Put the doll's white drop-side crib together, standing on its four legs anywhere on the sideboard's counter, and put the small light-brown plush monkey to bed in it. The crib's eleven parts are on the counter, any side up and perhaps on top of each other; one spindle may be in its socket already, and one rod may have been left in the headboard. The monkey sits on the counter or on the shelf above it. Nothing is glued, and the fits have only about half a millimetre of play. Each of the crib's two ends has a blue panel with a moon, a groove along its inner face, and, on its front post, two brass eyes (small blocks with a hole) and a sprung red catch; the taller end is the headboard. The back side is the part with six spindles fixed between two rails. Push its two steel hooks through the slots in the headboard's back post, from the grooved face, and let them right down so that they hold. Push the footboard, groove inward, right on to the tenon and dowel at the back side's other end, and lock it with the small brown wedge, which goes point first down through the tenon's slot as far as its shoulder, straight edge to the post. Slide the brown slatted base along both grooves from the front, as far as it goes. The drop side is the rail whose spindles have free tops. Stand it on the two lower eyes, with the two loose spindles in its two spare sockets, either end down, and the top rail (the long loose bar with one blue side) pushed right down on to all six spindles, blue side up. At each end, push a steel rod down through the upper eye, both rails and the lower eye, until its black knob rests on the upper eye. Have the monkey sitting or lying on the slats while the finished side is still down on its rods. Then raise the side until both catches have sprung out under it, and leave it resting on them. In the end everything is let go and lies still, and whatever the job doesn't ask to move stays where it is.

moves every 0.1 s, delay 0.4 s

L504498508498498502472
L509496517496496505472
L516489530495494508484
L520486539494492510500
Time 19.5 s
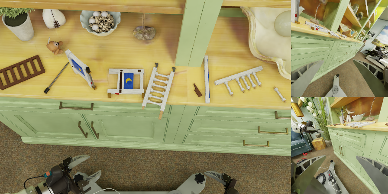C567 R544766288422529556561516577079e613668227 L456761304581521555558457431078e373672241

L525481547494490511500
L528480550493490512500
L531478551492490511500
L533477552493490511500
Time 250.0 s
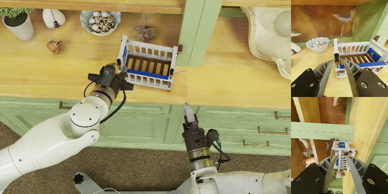C567 R534739350483500599504600500022e597678271 L477726380523544587596503473023e392687274

L497496499
L497499501
L498499501
L498499501
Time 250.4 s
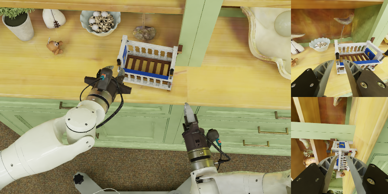C567 R534739350483500599504600500022e597678271 L476721376524544587596503472023e390686272

L498499501
L498499501
hold
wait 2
L500514501500499499494
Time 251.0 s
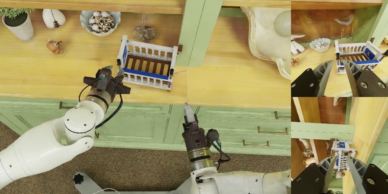C567 R534739350483500599504600500022e597678271 L476721376523544587596503473023e390686271

L500528501499498499494
L502540499498498500500
L504537500498499499500
L503525499
L502520500
L503519502
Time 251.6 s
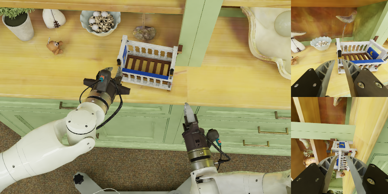C567 R534739350483500599504600500022e597678271 L475729377521543588597502476018e391688271

L503521501
L503513500
L502511500
L502511500
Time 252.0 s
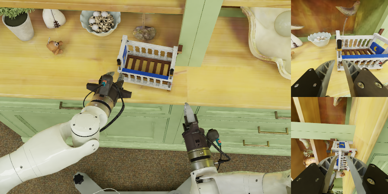C567 R534739350483500599504600500022e597678271 L475737378521544587597501476018e393690271

L502513500
L503511499
L503509499
L503509499
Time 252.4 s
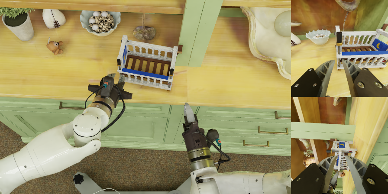C567 R534739350483500599504600500022e597678271 L475741379521544587597501476018e394692272

L502509500
L502509499
L502506499
L503504498
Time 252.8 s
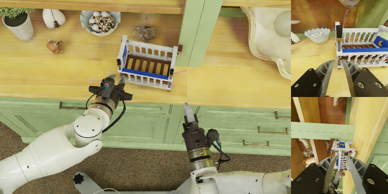C567 R534739350483500599504600500022e597678271 L476744379521544587597501476018e395693272

L502503499
L502503499
L502503498
L502502498
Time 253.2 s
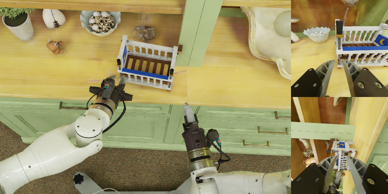C567 R534739350483500599504600500022e597678271 L476745380521544587597501476018e395693272

L501502499
hold
hold
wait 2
L501502504
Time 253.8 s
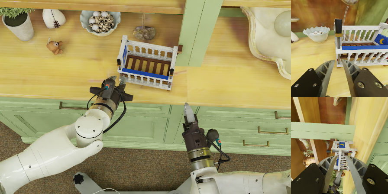C567 R534739350483500599504600500022e597678271 L476746379521544587597501476018e396694272

L502504506500499500500
L502503507
L502501507
L500500505
L501500505
L501500505
L501500506
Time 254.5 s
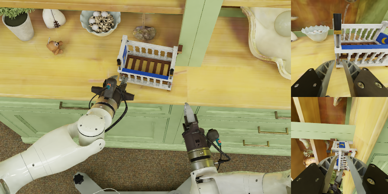C567 R534739350483500599504600500022e597678271 L477748381521545587597501476018e397695273

L501500506
L501499504
L501498502
L500498501501500500482
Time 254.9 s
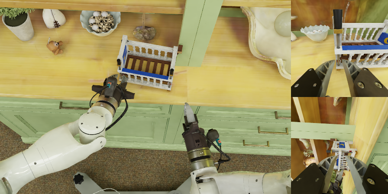C567 R534739350483500599504600500022e597678271 L477749383521545587597501476018e398695274

L499498501501500500482
L499499501500500500494
L500499500500500500495
L500499500500500500495
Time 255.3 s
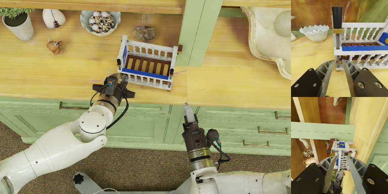C567 R534739350483500599504600500022e597678271 L477749384521544587597501476006e399695274

L500499501500500500495
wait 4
L500499499
L499499498
L499500497
L499501496
L499501496
L499502496
L499502497
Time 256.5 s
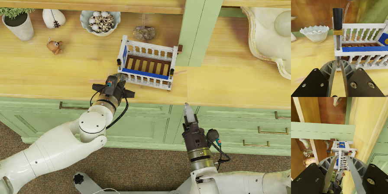C567 R534739350483500599504600500022e597678271 L477748384521544587597501476005e399695274

L499502497
L499502498
L499503498
L499502498
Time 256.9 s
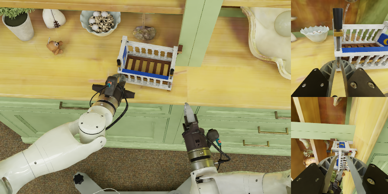C567 R534739350483500599504600500022e597678271 L477748383521544587597501476005e398695274

L499502499
hold
hold
L500501500500500500517
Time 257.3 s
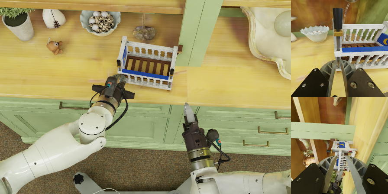C567 R534739350483500599504600500022e597678271 L477748382521544587597501476005e398695274

L500501500500500500517
L500500500500500500512
hold
hold
hold
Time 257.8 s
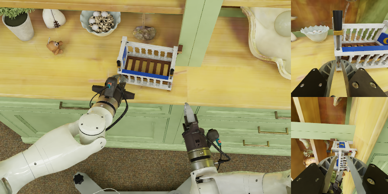C567 R534739350483500599504600500022e597678271 L477748382521544587597501476019e398695273

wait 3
L500502501
L500505501
L500507500
L501508498
L501506499
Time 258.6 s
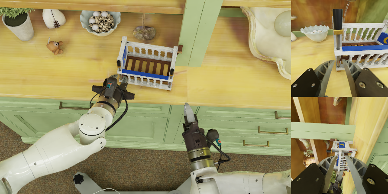C567 R534739350483500599504600500022e597678271 L477748382521544587597501477021e398695273

L502503499
L502501499
L503501500
L503501501
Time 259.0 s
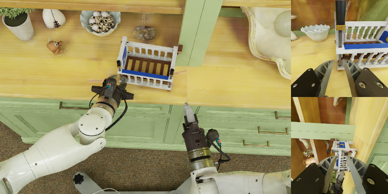C567 R534739350483500599504600500022e597678271 L476751383520544587597501477021e398695273

L503501502
L502500503
L502500503
L502499503
L502499502
